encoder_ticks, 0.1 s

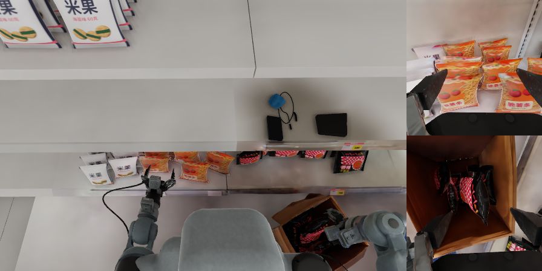R joints -152 44 109 133 -8 20 -73, 153 -441 258, 14 7 -99, 93 33 16, 91. L joints 103 -73 -33 -128 -13 14 0, 416 222 232, 95 -13 -30, -14 -99 -3, 101. Camera 22 37 1323, 45 0 -89, -1 -100 -1
320,2547,3288,3561,1952,2278,1215,91,3215,1219,1670,595,1902,2207,2051,101

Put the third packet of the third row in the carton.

316,2593,3339,3568,1994,2312,1210,101,3215,1219,1670,595,1902,2207,2051,101
